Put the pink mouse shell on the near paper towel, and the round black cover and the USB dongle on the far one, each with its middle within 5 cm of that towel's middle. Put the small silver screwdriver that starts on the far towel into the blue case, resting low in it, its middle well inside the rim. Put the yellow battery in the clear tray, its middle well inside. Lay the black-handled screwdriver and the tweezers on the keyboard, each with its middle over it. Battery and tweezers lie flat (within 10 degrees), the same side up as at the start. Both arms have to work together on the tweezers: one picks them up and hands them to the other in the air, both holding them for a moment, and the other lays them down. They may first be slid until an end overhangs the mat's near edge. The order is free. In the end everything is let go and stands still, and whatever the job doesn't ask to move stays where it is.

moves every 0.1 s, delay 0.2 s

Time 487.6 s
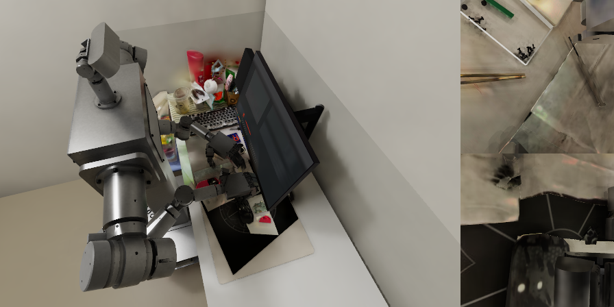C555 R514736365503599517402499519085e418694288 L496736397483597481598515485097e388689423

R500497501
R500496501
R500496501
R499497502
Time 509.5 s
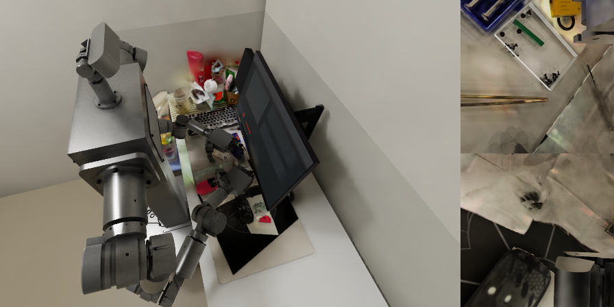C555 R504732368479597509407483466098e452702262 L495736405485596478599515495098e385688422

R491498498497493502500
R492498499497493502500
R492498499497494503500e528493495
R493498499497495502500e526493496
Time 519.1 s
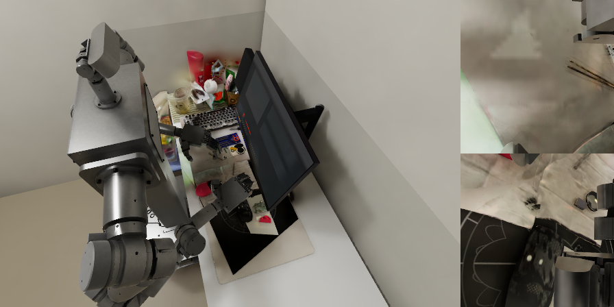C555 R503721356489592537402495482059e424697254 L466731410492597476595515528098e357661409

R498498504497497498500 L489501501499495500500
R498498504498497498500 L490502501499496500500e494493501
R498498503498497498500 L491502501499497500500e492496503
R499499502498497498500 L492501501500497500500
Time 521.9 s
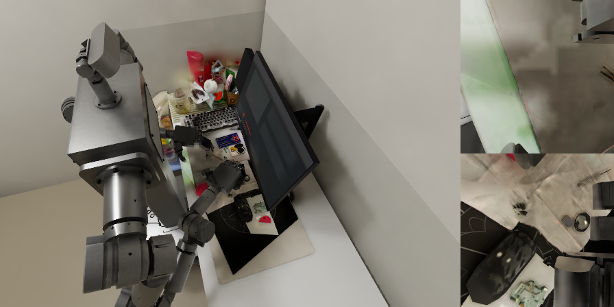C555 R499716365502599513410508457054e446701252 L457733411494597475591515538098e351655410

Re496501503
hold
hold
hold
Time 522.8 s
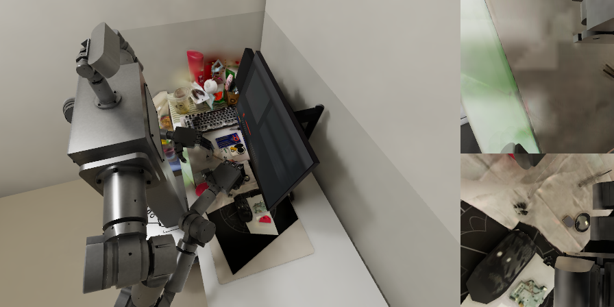C555 R499717365502599512410508456054e445701253 L458735411494597475591515537098e352656410

L488501497500498500500
L489501497500498500500
L489500497499498500500
L487500497500497500500
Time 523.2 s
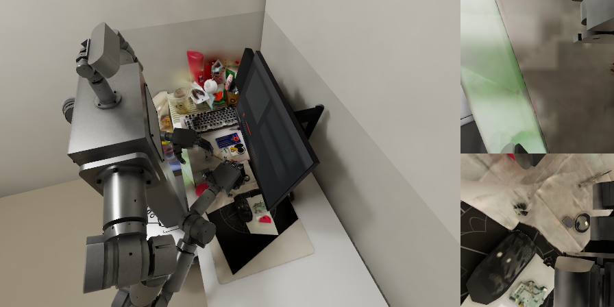C555 R499717365502599512410507456054e443701253 L456736410496597475591514539099e352655409

L489501497
L489501496499498501500e494494502
Re494500504 L487500496e493493503
Re493500504 L489500497499498500500
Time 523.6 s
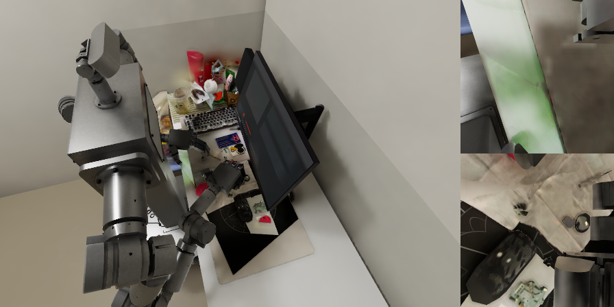C555 R499717365502599512410507456054e443701253 L451736409497597475590514542099e352652407

L489500497
L487500496500498500500
L489500497
R496501505500498499500 L493500498500498500500
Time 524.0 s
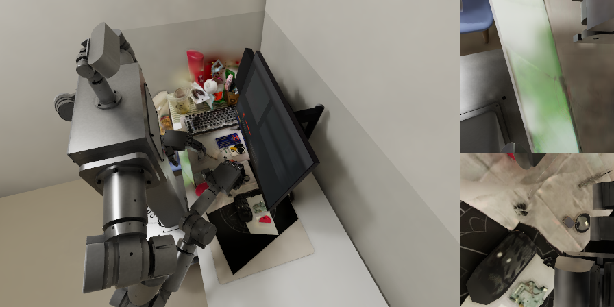C555 R499717365502599512410507456054e442701254 L447736408497596474589515544099e350649407

R492502510500496498500 L494500499
R492503511500495498500 L495500499e494499505
R492503511500495498500 L495500498500499500500e493500505
R492503511501495498500 L494501497
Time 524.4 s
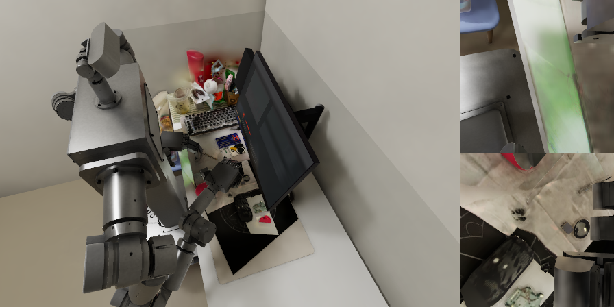C555 R497717367503599512412508453054e443701255 L443736407497597474587515546099e350647407

R492503511501495499500 L495500499
R494502508500496499500 L496500499500499500500
R494502508500496498494 L495500499
R493503510501495498494 L495500499
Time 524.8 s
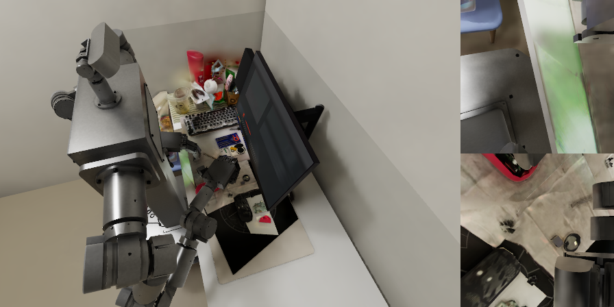C555 R494718372505599513416511447054e446701255 L441736407498597474587514547099e348646408

R492503511501495498500 L495500499500499500500
R492503511500495498500 L494500498
R492502510500495498500 L495500498499499500500
R492502511500495498500 L495500498
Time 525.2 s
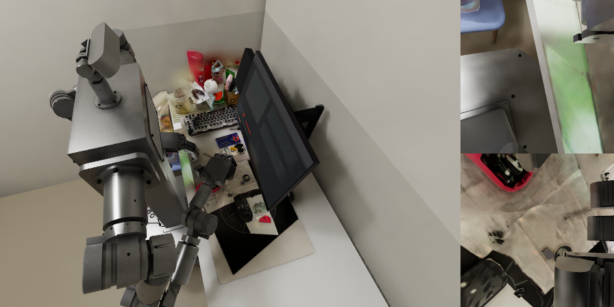C555 R491720375506599515420514442047e449702256 L439736406498597474586514548099e348645408

R494502509501496499500 L496500499500499500500
R494502508501496499500 L496500499
R493503510500495498500 L495500499500499500500
R492503511500495498500 L494500499
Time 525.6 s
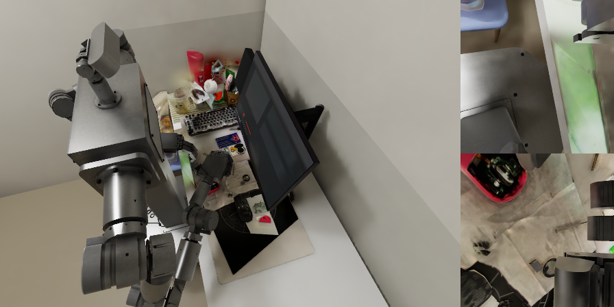C555 R488721380508598516425516436047e454702257 L437736406499597474586515549099e348644408

R492503511501495498500 L495500498500499500500
R492503511501495498500 L495500498
R492502511500495498500 L495500499500499501500
R494502509500496499500 L496500499
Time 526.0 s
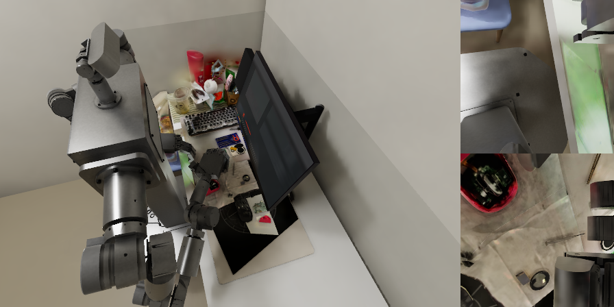C555 R484722384509598517430518431047e458702259 L435736405499597474585514550099e348643407

R495502508501496499489 L496501499500499500500
R493502510501495498489 L495500499
R492503511500495498506 L495500499500499500500
R492503511500495498500 L494500499
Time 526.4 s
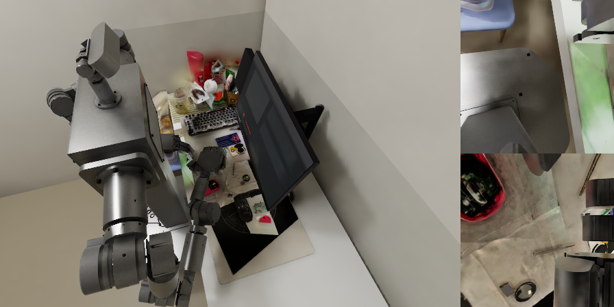C555 R481723389510598518436520426033e462701262 L433736405499597474584515551099e348642407

R492502511501495498500 L494500498500499500500
R493502510501495499500 L495500499
R494502508500496499500 L496500499
R497501505 L498500499
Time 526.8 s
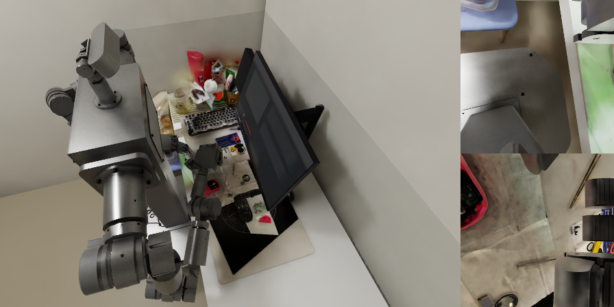C555 R478724393511597519441522422035e465701265 L431736404499597474584515552099e348642407

R497501505500498499500
R496501506501497499500
R496501506501497499500
R496501506500497499500
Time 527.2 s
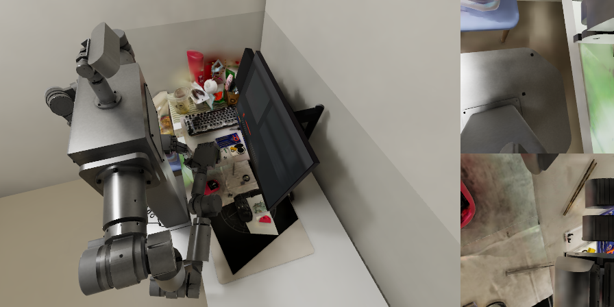C555 R476725396512597520445523419035e468700267 L430736404499597474584515553099e348642407

R497501505
R497501504500498499500
R497501504
R497501504501498499500
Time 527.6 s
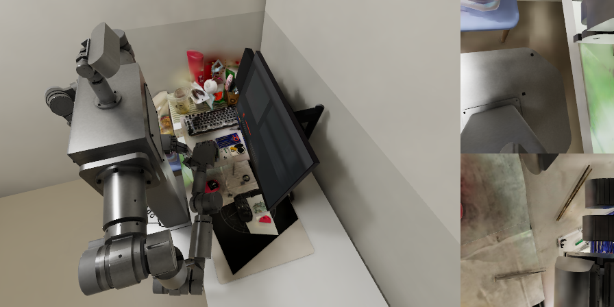C555 R475726398512597521448524418035e470700269 L430736404499597474584515553099e348641407

R497501504
R498501503500498500500
R498500503
R499500502
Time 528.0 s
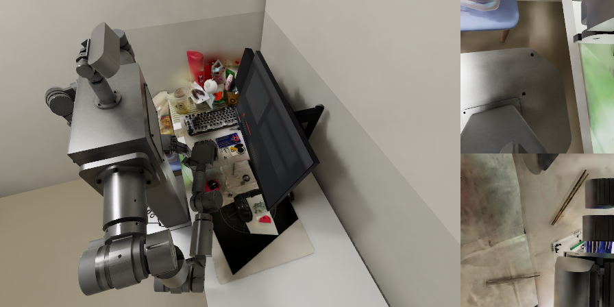C555 R473726400512597522451525416035e471700270 L430736404499597474584515553099e348641407

R499501502500499499500
R499501502
R499500502
R498500502500499500500
